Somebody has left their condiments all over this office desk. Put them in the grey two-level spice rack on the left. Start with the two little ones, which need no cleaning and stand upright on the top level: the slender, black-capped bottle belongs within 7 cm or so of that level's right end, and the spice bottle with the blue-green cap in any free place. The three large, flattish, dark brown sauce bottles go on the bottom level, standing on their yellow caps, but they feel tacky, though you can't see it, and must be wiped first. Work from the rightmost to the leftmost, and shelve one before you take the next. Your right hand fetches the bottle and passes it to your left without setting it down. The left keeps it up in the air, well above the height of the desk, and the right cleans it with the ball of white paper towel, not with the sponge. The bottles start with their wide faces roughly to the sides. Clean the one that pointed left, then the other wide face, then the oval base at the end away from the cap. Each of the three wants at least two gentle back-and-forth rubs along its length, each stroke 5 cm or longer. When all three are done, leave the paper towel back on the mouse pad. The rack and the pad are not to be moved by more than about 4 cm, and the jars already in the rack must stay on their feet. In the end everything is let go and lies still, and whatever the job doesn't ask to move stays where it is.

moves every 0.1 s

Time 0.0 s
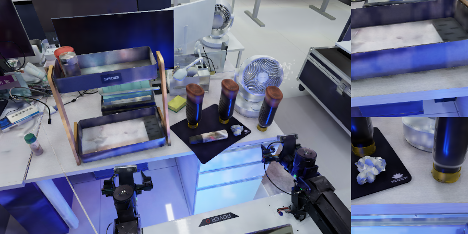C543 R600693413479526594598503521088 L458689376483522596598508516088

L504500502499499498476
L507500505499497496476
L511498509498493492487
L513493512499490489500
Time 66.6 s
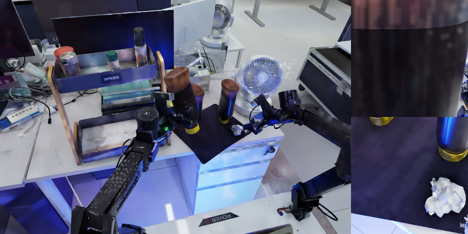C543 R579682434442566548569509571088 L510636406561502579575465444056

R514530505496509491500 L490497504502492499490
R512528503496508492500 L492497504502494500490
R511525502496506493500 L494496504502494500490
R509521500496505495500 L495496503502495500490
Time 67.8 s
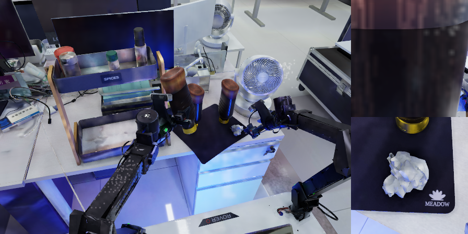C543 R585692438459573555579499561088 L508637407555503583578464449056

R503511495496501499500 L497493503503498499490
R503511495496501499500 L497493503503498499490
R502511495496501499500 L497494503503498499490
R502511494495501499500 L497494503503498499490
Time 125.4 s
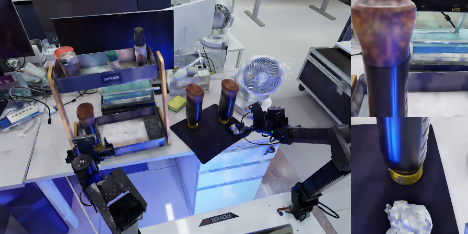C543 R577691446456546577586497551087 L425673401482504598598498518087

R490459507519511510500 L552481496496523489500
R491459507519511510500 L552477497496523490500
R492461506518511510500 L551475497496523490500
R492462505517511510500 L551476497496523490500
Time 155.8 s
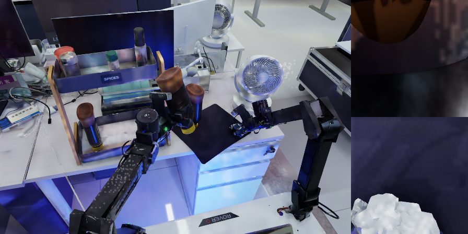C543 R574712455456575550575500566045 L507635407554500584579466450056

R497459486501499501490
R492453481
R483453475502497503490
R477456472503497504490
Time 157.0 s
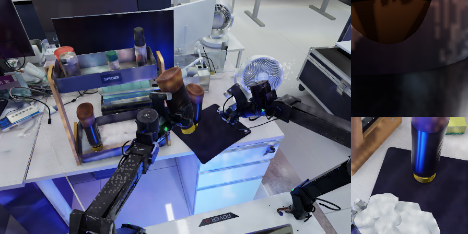C543 R547660427438558553565501576045 L507635407554500584579466450056

R475456475504498505490
R475457475504498505490
R475457475504498505490
R475456475504498505490
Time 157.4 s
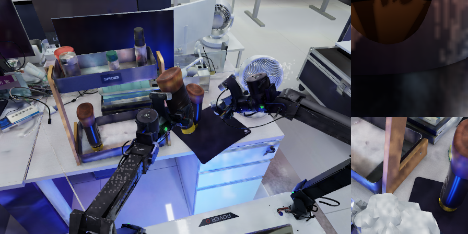C543 R536642416431549553561501579045 L507635407554500584579466450056

R475457475504498505490
R475459476504498504490
R475459476504498504490
R475459476504498504490
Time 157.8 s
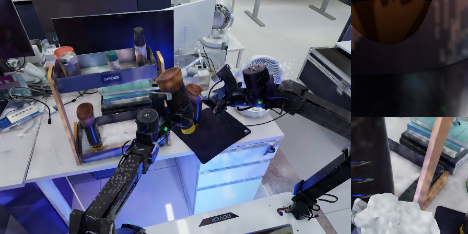C543 R525625406425541551556500583045 L507635407554500584579466450056

R476462478504498504490
R478466481503498504490
R479480492502499502490
R480491500502500501490
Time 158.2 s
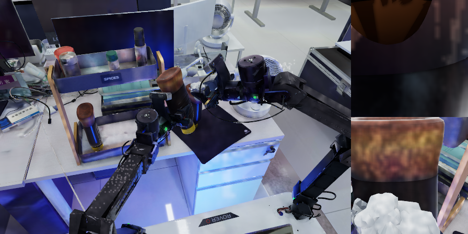C543 R515613400421535550553500585044 L507635407554500584579466450056

R487499504
R490501506
R490500508
R489501509
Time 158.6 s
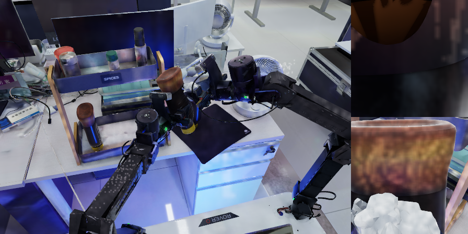C543 R511615401421536550554499584044 L507635407554500584579466450056

R492501506
R494499505
R494498505
R494499505
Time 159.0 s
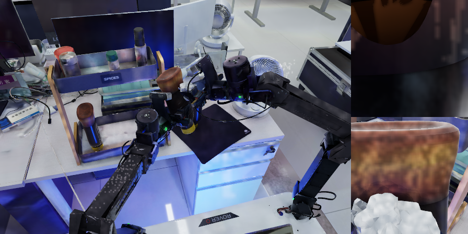C543 R508616403422536551554499584044 L507635407554500584579466450056

R494500505
R493500505
R494499504
R497499503
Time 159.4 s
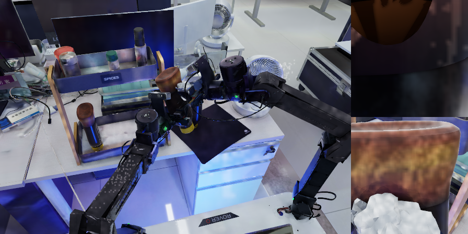C543 R506616404422536551554499584044 L506636408552501586581466452056

R498499502 L503500498
R498499501 L503500498
R499499502 L504500498
R499499502 L504500498
R498499502 L503500498
R498499501 L503500498
R499498501 L503500498
R499499502 L503500498
R498499501 L503500498
R498499501 L503500498
R499499502 L503500498
R499499502 L503499498
R499499501 L503499498
R498499501 L503500499
R498499502 L503500499
R499499502 L503500499
R499499502 L502499498
R498499501 L502499498
R498499501 L502499499
R499499502 L502499499
R499499502 L502499499
R498499501 L502499498
R498499501 L502499498
R499499502 L502499499
R495486504 L502499499
R492474506 L502499499
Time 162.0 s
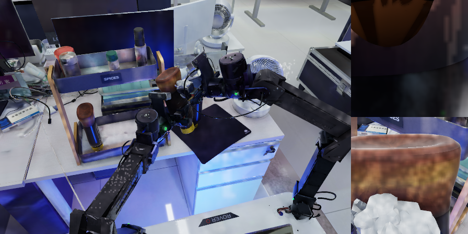C543 R505612405421534550554500584044 L507636408553501585580465451056

R493477506 L501499499
R495487505
R498503502
R501515500
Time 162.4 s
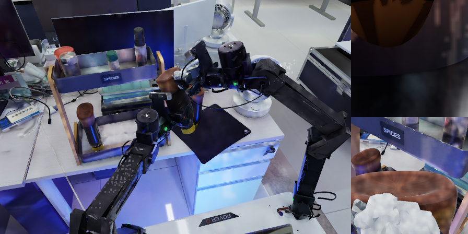C543 R504607406421534550554500584044 L507636408554501584579465450056

R506528499
R508535498 L499498500
R505524499 L499498500
R505523499 L499497500
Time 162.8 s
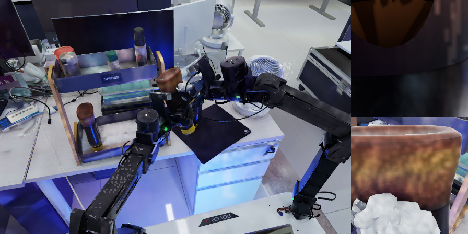C543 R507618404421535550554500584044 L507636408553501585580465450056

R507532498 L500497500
R505525499 L500497500
R503517500 L500497500
R503516500 L500497499
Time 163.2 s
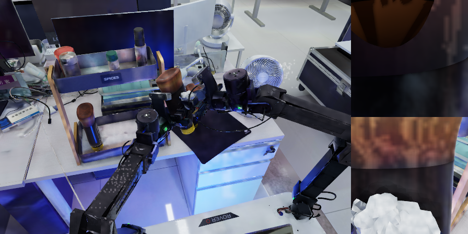C543 R510625403420534550553500585044 L507636408553501585580465451056

R501507501 L501497499
R497495503 L501497499
R493480506 L501498499
R490467508 L501499499
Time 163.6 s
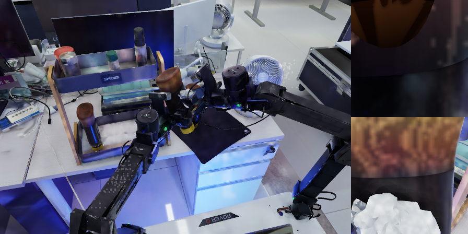C543 R508621404421534550553500585044 L507636408552501585580466451056

R489464508 L502499498
R489467507 L501500499
R491477506
R494487505
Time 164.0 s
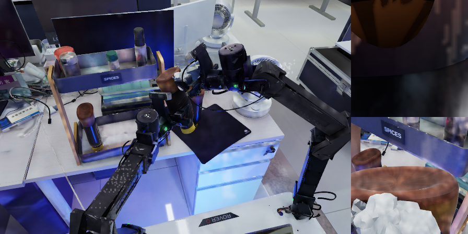C543 R504607405420533550553500584044 L507636408553500585580466450056

R499504503
R502515501
R506528499
R508534498
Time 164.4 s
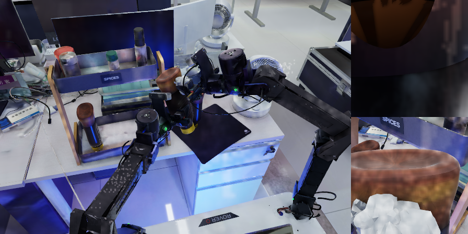C543 R506613405421535550554500584044 L507636408553501585580466451056

R505524499
R505523499
R508531498
R506526499
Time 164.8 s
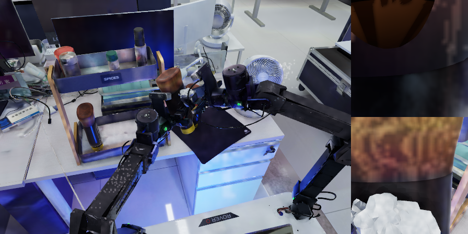C543 R509623403421535550553500585044 L507636408553501585580466451056

R503517500
R503516500
R500507502
R497495504
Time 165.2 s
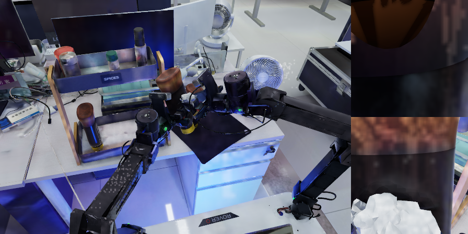C543 R510626403421535550553500585044 L507636408553501585580466451056

R492480506
R490468508
R489464508 L502500499
R489466507
